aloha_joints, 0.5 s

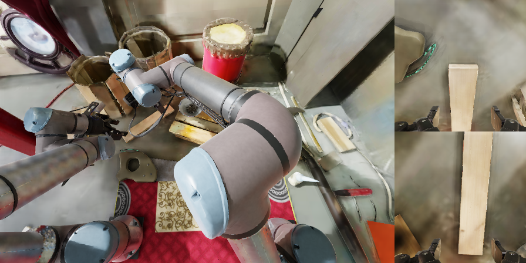R joints 127 -51 71 -112 -100 84, 543 212 104, 13 -13 -98, 72 69 0, 72. L joints 97 -86 140 -164 -116 52, 432 368 90, 36 -41 -84, 75 66 1, 73. Camera 76 7 764, 45 2 -89, 1 -100 -1
[1.692, -1.497, 2.439, -2.860, -2.021, 0.903, 0.83, 2.213, -0.886, 1.243, -1.954, -1.746, 1.461, 0.82]

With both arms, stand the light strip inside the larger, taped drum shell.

[1.700, -1.493, 2.445, -2.868, -2.031, 0.905, 0.82, 2.228, -0.815, 1.177, -1.948, -1.735, 1.513, 0.82]
